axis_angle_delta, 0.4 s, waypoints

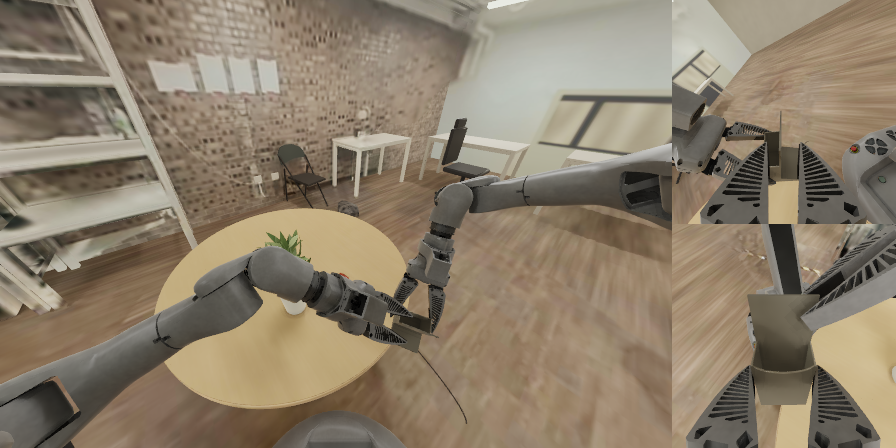R 376 -184 142, -39 24 -89, 36 93 9, 95. L 316 -130 209, 6 -79 -60, -77 35 -53, 45. Base. Camera 50 27 657, 84 -1 -54, 0 -100 1

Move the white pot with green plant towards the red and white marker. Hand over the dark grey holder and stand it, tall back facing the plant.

right position: 0.0 0.0 0.0; rotation: -0.59 -0.02 0.81 0.1; gripper: 5.5
left position: 0.5 -1.6 -0.9; rotation: -0.22 -0.90 0.36 0.6; gripper: 4.0
